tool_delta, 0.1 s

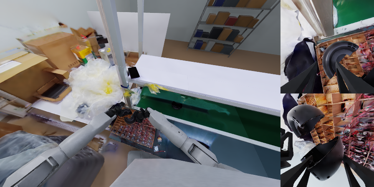R -69 809 281, -66 75 -1, 69 61 -40, 70. L -204 792 369, 18 82 54, 85 15 -51, 42. Base. Camera 959, 0 80 60, 100 0 0

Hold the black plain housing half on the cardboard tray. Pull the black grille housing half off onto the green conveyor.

R501507492500500500495 L504498500500501500517 B500500500
